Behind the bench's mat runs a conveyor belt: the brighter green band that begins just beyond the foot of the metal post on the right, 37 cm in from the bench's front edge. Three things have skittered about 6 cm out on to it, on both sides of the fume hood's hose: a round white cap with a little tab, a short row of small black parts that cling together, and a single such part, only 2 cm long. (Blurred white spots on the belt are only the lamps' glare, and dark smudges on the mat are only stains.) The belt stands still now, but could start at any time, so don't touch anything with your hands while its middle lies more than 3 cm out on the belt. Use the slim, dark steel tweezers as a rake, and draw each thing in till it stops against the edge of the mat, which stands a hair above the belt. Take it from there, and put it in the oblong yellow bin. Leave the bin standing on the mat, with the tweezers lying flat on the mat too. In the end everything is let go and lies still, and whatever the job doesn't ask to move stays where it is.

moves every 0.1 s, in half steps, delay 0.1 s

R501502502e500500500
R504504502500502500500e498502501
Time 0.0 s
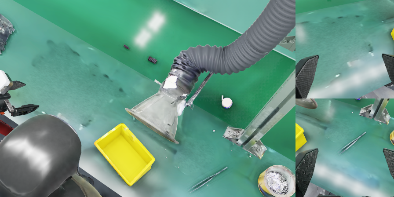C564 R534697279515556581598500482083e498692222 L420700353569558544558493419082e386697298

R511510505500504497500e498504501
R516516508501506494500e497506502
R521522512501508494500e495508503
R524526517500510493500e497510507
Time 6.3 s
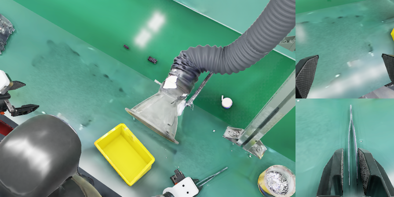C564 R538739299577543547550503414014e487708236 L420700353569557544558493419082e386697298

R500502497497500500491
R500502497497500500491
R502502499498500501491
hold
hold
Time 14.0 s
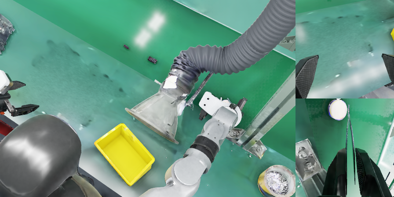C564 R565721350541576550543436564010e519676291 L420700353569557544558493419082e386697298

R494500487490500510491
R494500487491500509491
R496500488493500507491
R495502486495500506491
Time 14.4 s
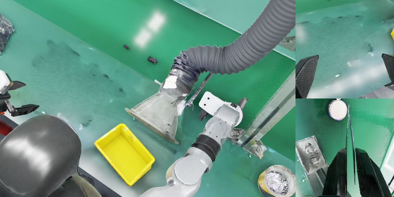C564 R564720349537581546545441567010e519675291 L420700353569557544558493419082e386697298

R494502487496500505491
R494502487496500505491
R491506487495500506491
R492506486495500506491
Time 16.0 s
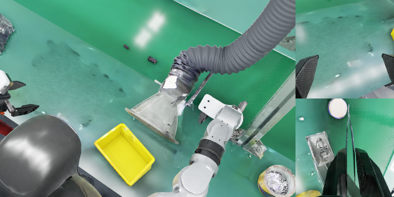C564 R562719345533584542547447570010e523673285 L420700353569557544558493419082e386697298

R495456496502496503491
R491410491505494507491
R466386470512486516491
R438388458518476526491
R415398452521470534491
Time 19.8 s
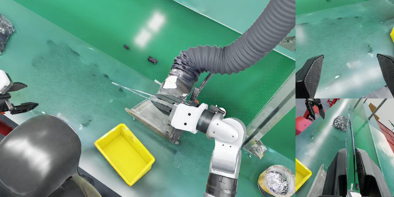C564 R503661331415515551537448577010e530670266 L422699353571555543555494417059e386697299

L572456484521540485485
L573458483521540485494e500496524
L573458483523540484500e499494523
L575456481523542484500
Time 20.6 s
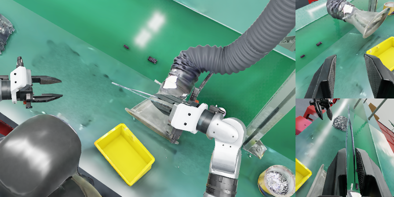C564 R503661331415515551537448577010e530670266 L446683348594530517513514402034e390699312

L570460485521538485500e519490551
L570460485520540483500e524488552
L571458482520540483500
L572458484520540483500
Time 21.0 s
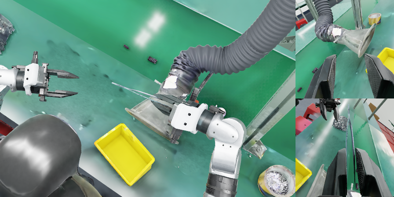C564 R503661331415515551537448577010e530670266 L458676346598520498493527404034e395698321

L569460483521538485500
L570462488521538485500
L568464489521538485500
L567464487520538486500
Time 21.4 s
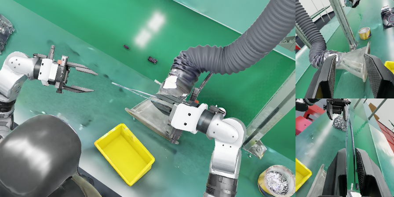C564 R503661331415515551537448577010e530670266 L470667343597510477475541413034e404695332

L566464483521536488500
L554468476514524492500
L544470472508512497500
L533470467
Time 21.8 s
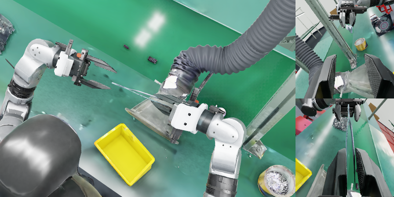C564 R503661331415515551537448577010e530670266 L480661341592507461463552423034e414692339

L531466461
L518476470
L509486481
L504492492
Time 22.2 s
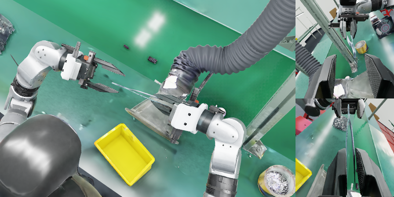C564 R503661331415515551537448577010e530670266 L484657336592508461463552423034e417689341

L503492493
L501492494
L501490494
L501492494
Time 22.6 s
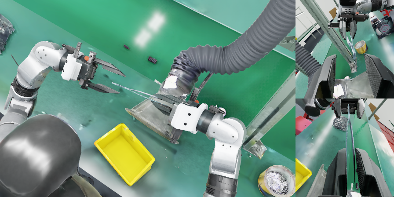C564 R503661331415515551537448577010e530670266 L485657336592508461463552423034e417689341

L500496497
hold
hold
L499498496500500500466
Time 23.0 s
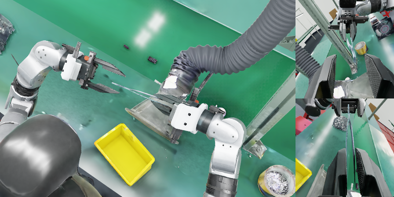C564 R503661331415515551537448577010e530670266 L485656336591507460463553424034e418689342

L498496494500500500466
L497496492500500500480
L495494493
L497494495
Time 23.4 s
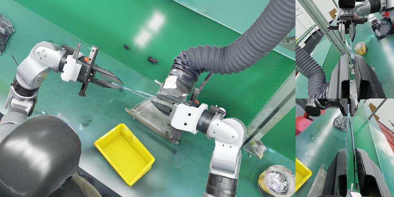C564 R503661331415515551537448577010e530670266 L485656335591508460462552424005e418689342

L497496495
L498496497
L498496497
L498496497
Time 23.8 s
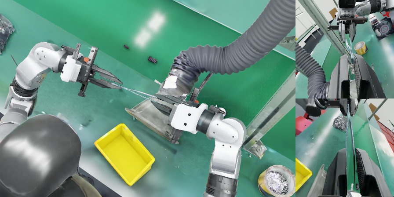C564 R503661331415515551537448577010e530670266 L485656335592508461463552423005e417688342

L498496497
L498496497
L498496497
L498496497
L499498498
hold
R501500502498500501540
R501500502498500501540
R500500500499500498538
R499500498500498497518 L503504508
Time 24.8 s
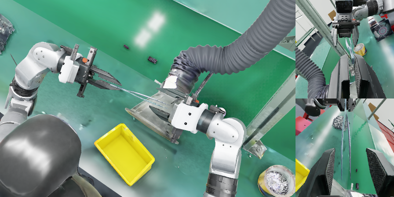C564 R503661331415515551538448577045e530670266 L484655333591507459462554425005e417688342

R499498498502498499505 L503504508
L502504506
L501504504
L500502503
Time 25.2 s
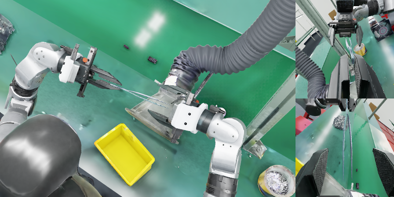C564 R503661331415515551537448577056e530670265 L484655334591507459462553424005e417688342

R512488496503516505500
R529480492507532507500
R535472487511542512500
R532466487512542514500
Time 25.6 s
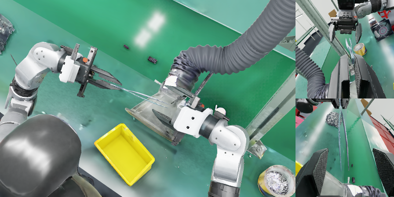C564 R508660330425512565550448569056e530668258 L484655334591507459462553424005e417688342

R532462487514542512500
R532460487515542511500
R519470492511526509500
R505478497509510506500
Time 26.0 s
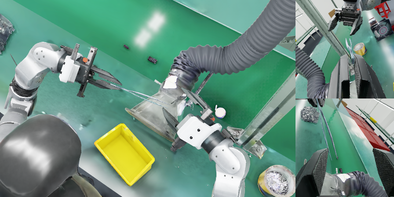C564 R513656328441505580567448553056e528665249 L484655334591507459462553424005e417688342

R500488500505502504500
hold
hold
hold
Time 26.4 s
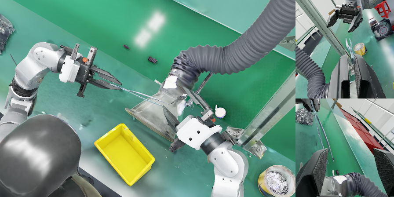C564 R513654328442502582569447550056e528664247 L484655334591507459462553424005e417688342

hold
hold
hold
hold
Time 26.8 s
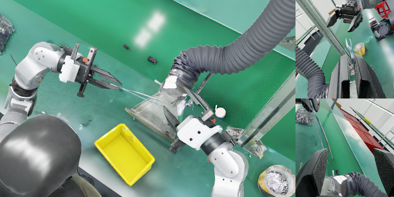C564 R514654328443501582569448549056e528664247 L484655334591507459462553424005e417688342

L502500503497498500496e500500500
L506496508494496499496e503500500
L512494516489492495496e504502499
L517490525484488494496e507502500
L524488534477484492496e510502500
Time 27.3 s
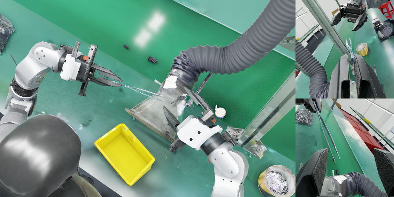C564 R514654328443501582569448549056e528664247 L485655336593504464467551421005e418689342

L528488544471482494496e513502501
L532490553468478493496e517502500
L535494561464474494496e518504502
L537504569462470495496e519506499
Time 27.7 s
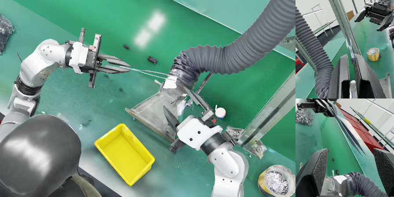C564 R514654328443501582569448549056e528664247 L490653346597495478481537409005e420689342

L536512575459466497496e520504501
L537522579458462500496e522504499
L535534581456460504496e522504499
L532548580457460508496e524502500
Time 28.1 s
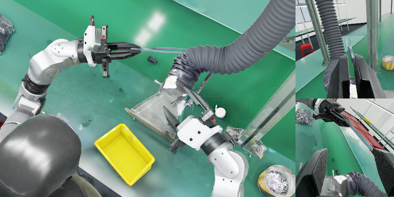C564 R514654328443501582569448549056e528664247 L496656361600491503504513401005e423690341

L528562578458460513496e524502500
L525572573460460516496e524502500
L521580564462460522496e526500499
L515588556464460525496e526500499
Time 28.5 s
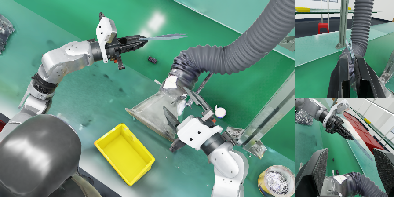C564 R514654328443501582569448549056e528664247 L500668376595504531531489406005e426691341

L510592545466462529496e526500499
L503594535470464531496e525500497
L497592524474468533496e525500497
L492588516478470535496e523498498
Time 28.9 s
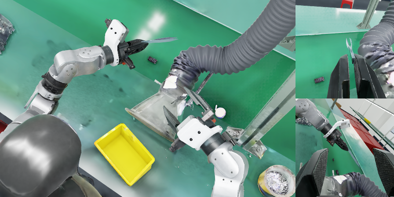C564 R514654328443501582569448549056e528664247 L499686386581529551557480421005e430692340

L489580508481474535496e523498498
L487572502484478536496e523496498
L485564496487480534496e522496497
L485554493490484531496e518498497
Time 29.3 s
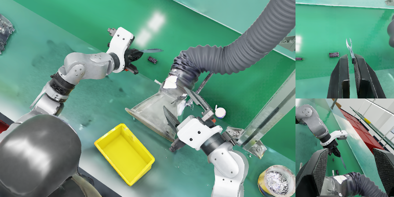C564 R514654328443501582569448549056e528664247 L495702388561553559575485435005e434692340

L489542491494488529496e518498497
L490532490496492525496e516496498
L493522490498494518496e513498498
L496512491499496513496e509498499
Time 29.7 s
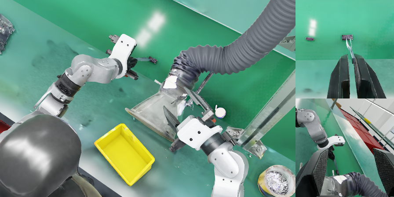C564 R514654328443501582569448549056e528664247 L491711388544566561583496444005e436692339

L504502492500500507496e507496500
L509496491e506496501
L514490492
L515486494503504498496
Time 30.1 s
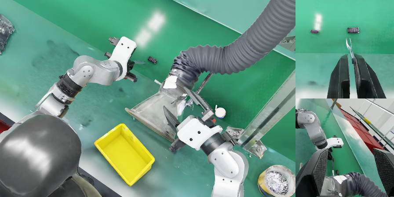C564 R514654328443501582569448549056e528664247 L489714388539569561584501446005e437692339

L515486494503504498496
L515484494503504498496
L511488495
L508492497
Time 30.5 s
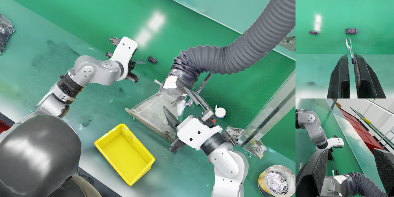C564 R514654328443501582569448549056e528664247 L491713387539569561584501445005e437692339

L506494498
L503496500
hold
hold
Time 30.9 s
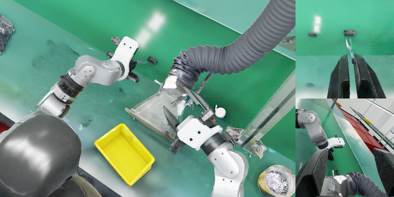C564 R514654328443501582569448549056e528664247 L491712387540568561583501445005e438691339

hold
L507500510
L517498517
L520500525
L516506523
L516510523
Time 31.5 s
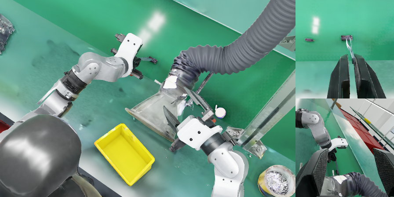C564 R514654328443501582569448549056e528664247 L495711389541568561583500444005e440688340

L517510527
L516508530
L509510523
L504518517
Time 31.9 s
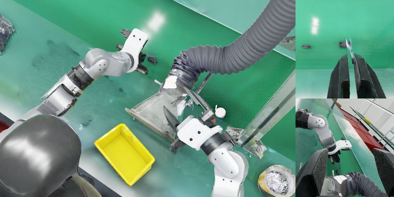C564 R514654328443501582569448549056e528664247 L498711393541568560583499444005e444683341

L502524513
L500524507
L497524502
L490514490
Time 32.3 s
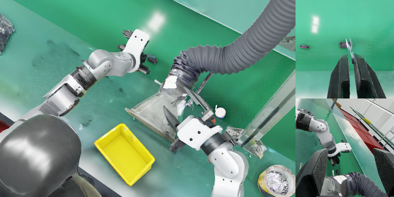C564 R514654328443501582569448549056e528664247 L499715395540569560583499445005e445683340

L485506479
L483502475
L482502474
L484502474
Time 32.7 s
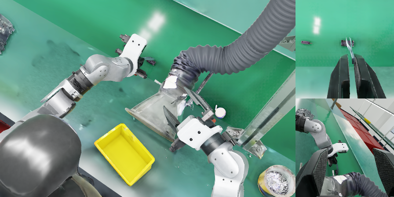C564 R514654328443501582569448549056e528664247 L497716392540568562584501445005e442687340

L484502477
L485500479
L485500482
L487500482
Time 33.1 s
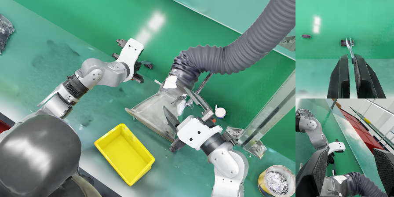C564 R514654328443501582569448549056e528664247 L494716388540568562583501445005e439691339

L489502488
L489502488
L492502489
L490500490
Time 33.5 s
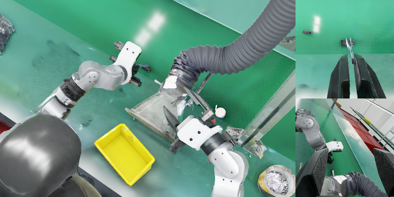C564 R514654328443501582569448549056e528664247 L493716385540568562583501445005e438694338

L492502489
L492502489
L493502490
L493502490
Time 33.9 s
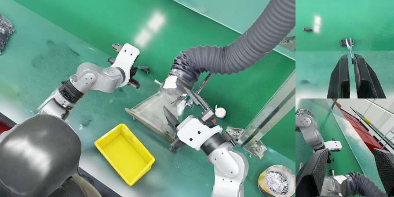C564 R514654328443501582569448549056e528664247 L492716384540568562583501445005e437695337

L493504490
L493504490
L493504490
L493504490
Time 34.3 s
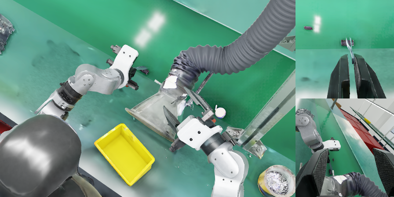C564 R514654328443501582569448549056e528664247 L491716383540568562583501445005e436696336

L493504490
L494504492
L493504490
L494506492
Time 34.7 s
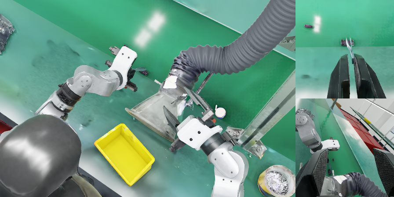C564 R514654328443501582569448549056e528664247 L490715381540567562583501445005e435697336

L495506493
L497506495
L497508495
L498508497
